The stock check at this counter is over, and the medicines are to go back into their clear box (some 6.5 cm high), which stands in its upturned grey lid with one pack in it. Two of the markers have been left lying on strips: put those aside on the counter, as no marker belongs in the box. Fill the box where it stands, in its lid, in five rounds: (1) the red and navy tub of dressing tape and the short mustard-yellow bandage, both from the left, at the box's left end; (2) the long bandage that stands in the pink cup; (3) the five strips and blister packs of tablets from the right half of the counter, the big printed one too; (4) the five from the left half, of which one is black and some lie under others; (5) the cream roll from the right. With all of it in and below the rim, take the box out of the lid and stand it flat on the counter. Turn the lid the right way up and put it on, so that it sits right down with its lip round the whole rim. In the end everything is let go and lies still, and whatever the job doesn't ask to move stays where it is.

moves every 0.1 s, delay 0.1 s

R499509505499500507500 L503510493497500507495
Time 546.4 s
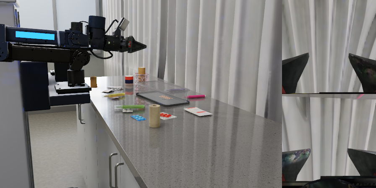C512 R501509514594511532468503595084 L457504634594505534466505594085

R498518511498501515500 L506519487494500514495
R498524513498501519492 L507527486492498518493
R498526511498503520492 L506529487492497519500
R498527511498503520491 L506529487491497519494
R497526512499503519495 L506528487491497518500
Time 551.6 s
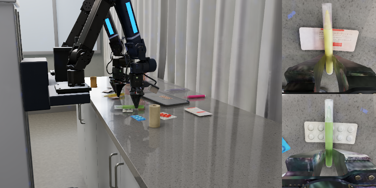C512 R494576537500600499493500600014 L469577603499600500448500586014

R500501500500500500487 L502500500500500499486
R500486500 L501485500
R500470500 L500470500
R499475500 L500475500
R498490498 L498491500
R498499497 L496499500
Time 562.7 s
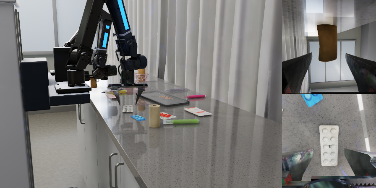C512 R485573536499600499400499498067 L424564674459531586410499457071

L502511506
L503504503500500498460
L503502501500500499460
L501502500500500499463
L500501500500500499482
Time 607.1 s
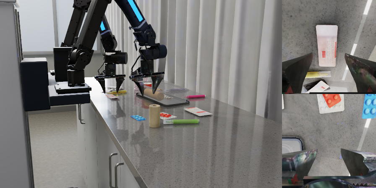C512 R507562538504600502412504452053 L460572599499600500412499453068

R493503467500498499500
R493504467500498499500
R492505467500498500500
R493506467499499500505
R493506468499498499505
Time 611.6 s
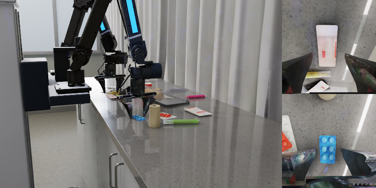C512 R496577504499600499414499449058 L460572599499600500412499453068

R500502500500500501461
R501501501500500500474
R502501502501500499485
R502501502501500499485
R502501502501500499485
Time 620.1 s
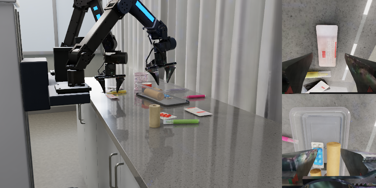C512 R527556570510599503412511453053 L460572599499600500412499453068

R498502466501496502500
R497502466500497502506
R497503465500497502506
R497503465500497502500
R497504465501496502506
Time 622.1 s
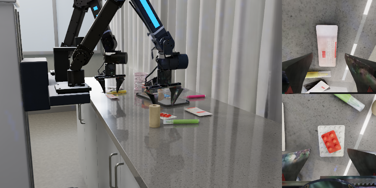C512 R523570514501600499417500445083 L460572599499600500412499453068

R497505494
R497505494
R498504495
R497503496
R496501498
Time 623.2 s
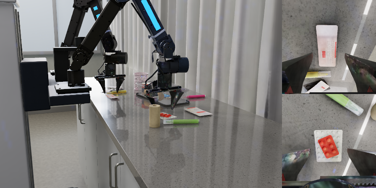C512 R523573511500600499417499444083 L460572599499600500412499453068

R498500500
hold
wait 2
R500502500500499500500
R500505500
R501507500
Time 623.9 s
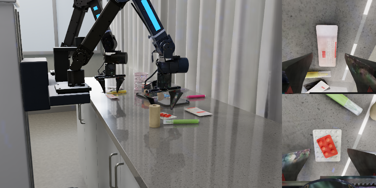C512 R522573511499600499417498444083 L460572599499600500412499453068

R501508500
R502508501
R502508501
R501508501
R501508501
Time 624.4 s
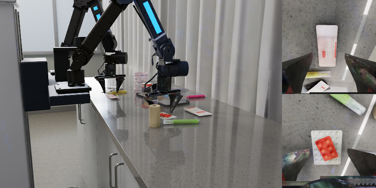C512 R522577511498600499418498443083 L460572599499600500412499453068

R501508501
R501508501
R500500500
R500500500
hold
hold
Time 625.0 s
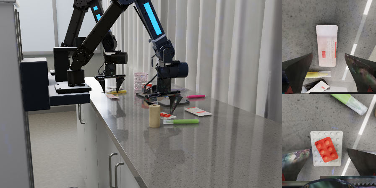C512 R522577511499600499418498443083 L460572599499600500412499453068

R500502500
R500503500
R500503500500500500467
R501502500500500500467
R500502500500500500480
R500502500500500500485
R500502500500500500485
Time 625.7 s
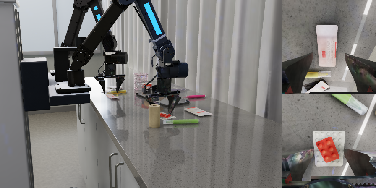C512 R522577511499600499418498443066 L460572599499600500412499453068

R500502500500500500485
R500484500
R500465500
R500470500
R500487499
R498499499
hold
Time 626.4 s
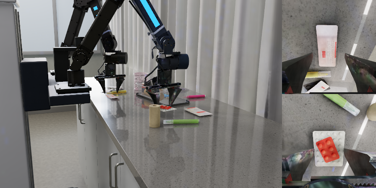C512 R523569511499600499418499443066 L460572599499600500412499453068

hold
hold
hold
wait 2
R501494503499508499490
R502489506498516498490
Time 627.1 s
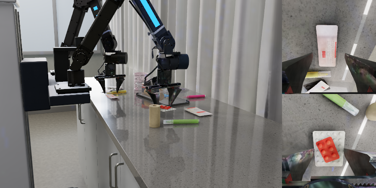C512 R522569511498600499416498445066 L460572599499600500412499453068

R504484514497521498490
R506483519497522498490
R506484522497523498490
R505486522497523497490
R506487523498523497490
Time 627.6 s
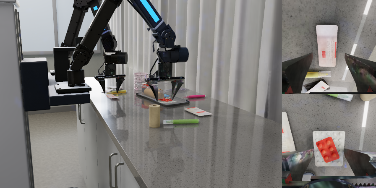C512 R524563519501600496404499471066 L460572599499600500412499453068

R506488523498524497490
R507489523498524497490
R506490524498523498490
R506491524498523497490
R506491524498523497490
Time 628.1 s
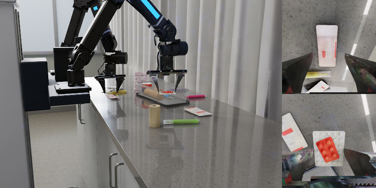C512 R528557531503600493400503504066 L460572599499600500412499453068

R506492524498524496490
R507492524498524496490
R507493524498523496490
R507493524498523496490
R507494525498523496490
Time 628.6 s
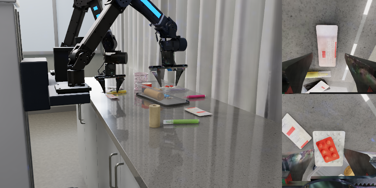C512 R530553543505599489407509537066 L460572599499600500412499453068

R508494525498523495490
R507495524498523495490
R507496524498523495490
R508498525498523495490
R508499525498523494490
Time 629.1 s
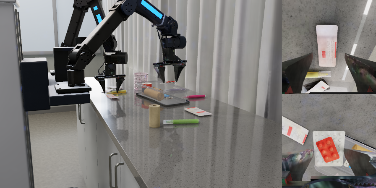C512 R533551556506599486426514565066 L460572599499600500412499453068

R507502522498523494490
R507505520498523494490
R505512514499519495490
R504518508498514496490
R504524503499508496490
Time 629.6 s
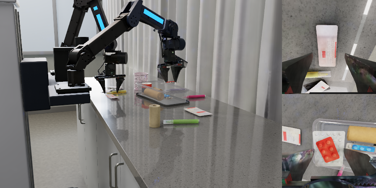C512 R535554567507598482451519585066 L460572599499600500412499453068

R504528501499504496490
R505528501499502497490
R506524502500501497490
R504520501499501497490
R504511501500500497490
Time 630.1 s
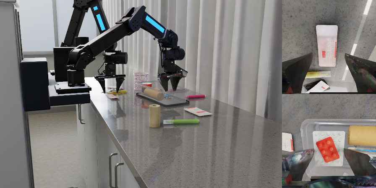C512 R535566567507598481454520587066 L460572599499600500412499453068

R504510501500500497490
R504510501499500497490
R504509501499501497490
R503510500
R504509500
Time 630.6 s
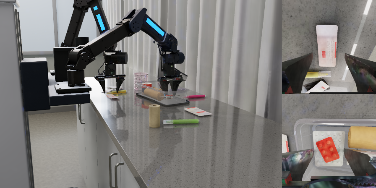C512 R535569567507598482454520587066 L460572599499600500412499453068

R504510500
R503510500
R503507500499500498514
R502504500499500498508
R501503500
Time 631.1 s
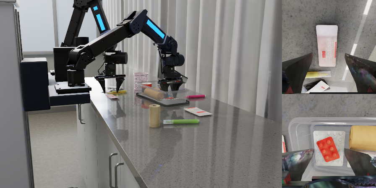C512 R535572567508598482455520587072 L460572599499600500412499453068

R501503500
R501502500
R501502500
hold
hold
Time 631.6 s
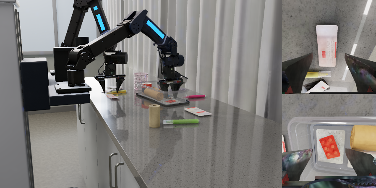C512 R536573567509598481455521587074 L460572599499600500412499453068

hold
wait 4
R499481504
R497462507
R496452508501498500500
R497451507502496501500
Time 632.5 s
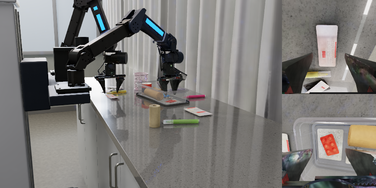C512 R535566568509598480454522586074 L460572599499600500412499453068

R501468498503489504500
R502484491504483506500
R508494483505480506500
R514496479506479505500
R517497478508478504500
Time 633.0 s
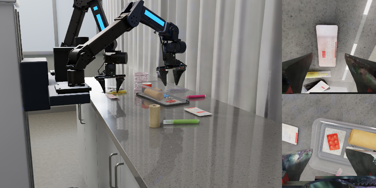C512 R536556564505599485438515577074 L460572599499600500412499453068

R516499479508477504500
R516500480508477504500
R515501480508477503500
R515502480509477503504
R515502480509477502500
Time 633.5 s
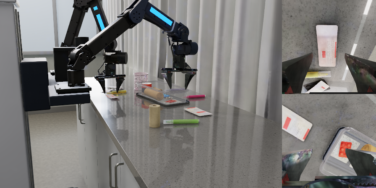C512 R544559551500600496414502551075 L460572599499600500412499453068

R515503480509477502500
R514505480509477502500
R513507480510477502500
R513507480510477501500
R514506481511477500500
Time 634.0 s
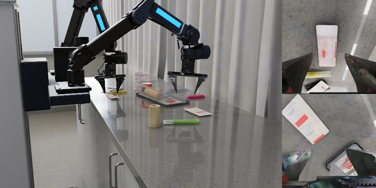C512 R550562540496600506403494524077 L460572599499600500412499453068

R514507482511477500500
R513508482511477500505
R510508483510478500505
R505504490508484500500
R504503493507487500500
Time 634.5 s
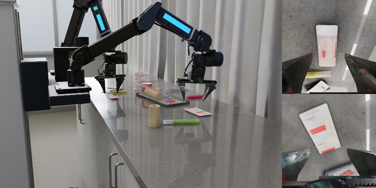C512 R556567529491598516401493490082 L460572599499600500412499453068

R505503495508488500500
R504505493507489500500
R502503493506490500500
R501500499505493500500
R501500501506493500500
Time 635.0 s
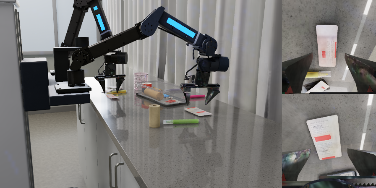C512 R559570525490597520403495476082 L460572599499600500412499453068

R500502501507492501500
R500503499507492501500
R500503498507491500500
R500502500507491500500
R500500502505494500500
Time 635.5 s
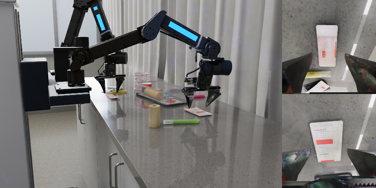C512 R560573523488596524407497465082 L460572599499600500412499453068

R498498503504497501500
R498497503503499501500
R498497503503500501500
R498497503503500501500
R498497504503500501500
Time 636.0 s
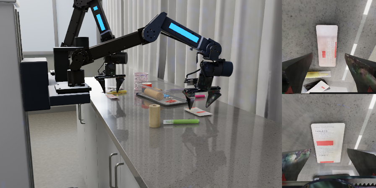C512 R560573523487596525408498461082 L460572599499600500412499453068

R499497502
R499498501
hold
hold
R501499501
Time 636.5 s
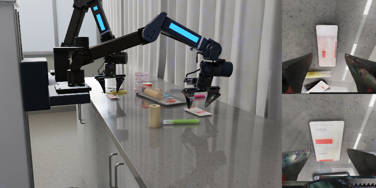C512 R559573524486595527408497461082 L460572599499600500412499453068

R501499500
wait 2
R501502500
R502505501
R501506501
R500509500
R499511500
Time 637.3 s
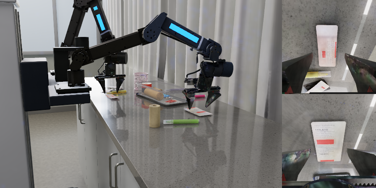C512 R560573524487595527408498461082 L460572599499600500412499453068

R499511500
R499511500
R499510500
R500509501
R500509501
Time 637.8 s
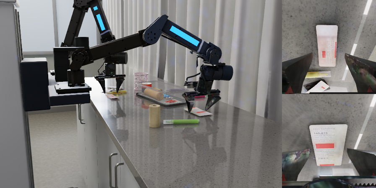C512 R560577524487595527408498461082 L460572599499600500412499453068

R499511501
R500500500
R500500500
hold
R498503500
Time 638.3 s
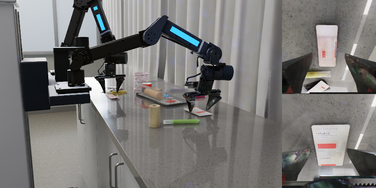C512 R561577524487595528408499461082 L460572599499600500412499453068

R497506500
R497507499
R498506500500500500469
R499505500500500500469
R500505500500500500481
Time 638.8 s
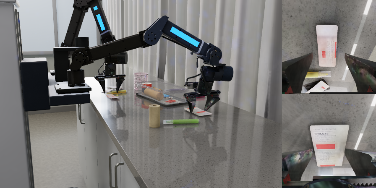C512 R560577524487595528408498461066 L460572599499600500412499453068

R500504499499500500485
R500504499499500500485
R500505499499500500485
R500486499
R500467499
R499470499
R500480500
R498494499
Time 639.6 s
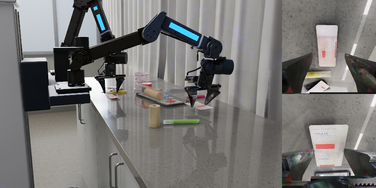C512 R561571524487595528408499461066 L460572599499600500412499453068

R497496499
R498496499
R498496499
R499496499
R501497500
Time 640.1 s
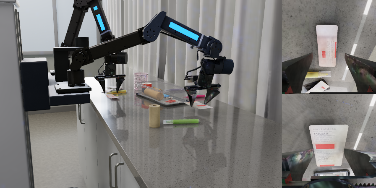C512 R560570524486595527408498461066 L460572599499600500412499453068

R501497500
R501498500
hold
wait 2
R499492503499508500490
R497484505497515500490
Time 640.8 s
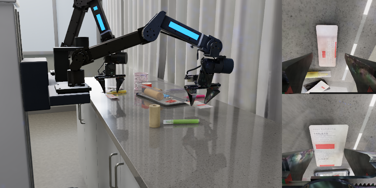C512 R560569524486595527407497462066 L460572599499600500412499453068

R497479513495520500490
R495481519495521500490
R492484522495522500490
R492486522496523500490
R493487523496523499490
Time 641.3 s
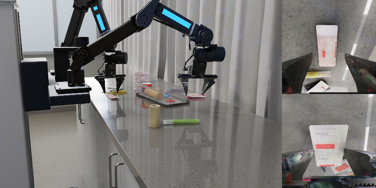C512 R556560531493597522401495491066 L460572599499600500412499453068

R492488524496523499490
R492489525497524499490
R492489525497524499490
R491490525497524499490
R491491526498524498490
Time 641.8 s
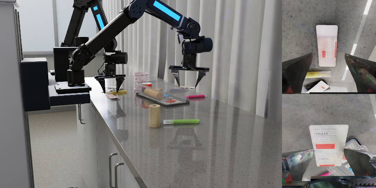C512 R550554541500599517403496526066 L460572599499600500412499453068

R491492527498523497490
R492493527498523497490
R492494526499524497490
R491495526499524497490
R492496526499524496490
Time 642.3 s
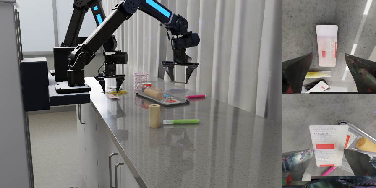C512 R543550555507599510420500560066 L460572599499600500412499453068

R491497527500524496490
R492501527500524495490
R493503526500524495490
R496509520501522495490
R499516514501520495490
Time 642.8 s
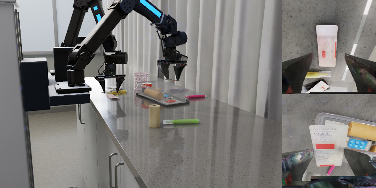C512 R537550566514599506442504581066 L460572599499600500412499453068

R503525506498513498490
R504530502495506501490
R503532500494502503490
R502531500493501504490
R502528500493500504490
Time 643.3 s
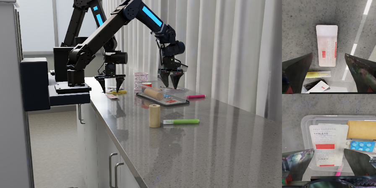C512 R536563568511599497453508588066 L460572599499600500412499453068

R501526499493500504490
R500518499494500503490
R500513499496500502490
R501507500498500500514
R502504500499501499508
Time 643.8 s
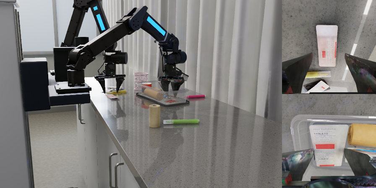C512 R536570568505599491452510587067 L460572599499600500412499453068

R502503500
R502503500
R502503500
R502503500
R501488502
